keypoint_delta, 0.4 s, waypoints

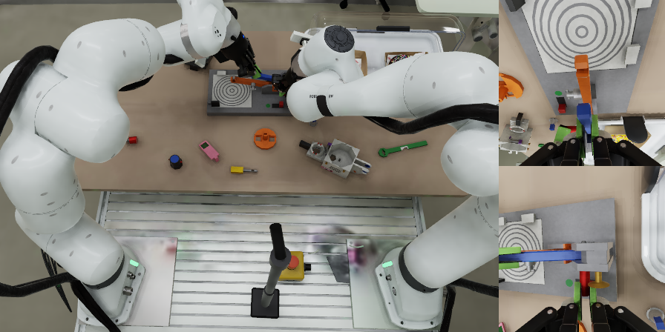R 101 970 684, -25 93 26, 96 27 -3, 12. L 16 942 733, 46 89 -2, 2 1 100, 12. Camera 1051, 0 91 42, 100 0 0

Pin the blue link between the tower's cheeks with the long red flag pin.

R533513497456474501428477502 L501499500498501488499501511
